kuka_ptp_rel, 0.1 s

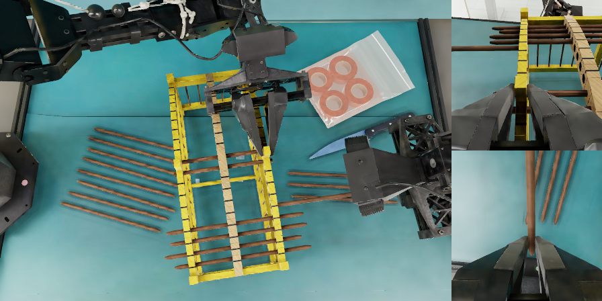R joints 9 -24 40 0 74 -1, -30 -244 172, 1 1 -100, 99 14 1, 5. L joints 25 41 -23 -68 99 114, 24 -50 190, -94 -15 -31, -16 99 -2, 9. Camera -135 6 694, 29 1 -96, 0 -100 -1

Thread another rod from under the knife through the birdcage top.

R: PTP_REL {A1 0.00, A2 1.14, A3 -0.78, A4 0.07, A5 -0.44, A6 0.09}
R: GRIP(0.0)
L: PTP_REL {A1 0.00, A2 -0.03, A3 -0.03, A4 -0.01, A5 0.02, A6 -0.05}
L: GRIP(0.0)
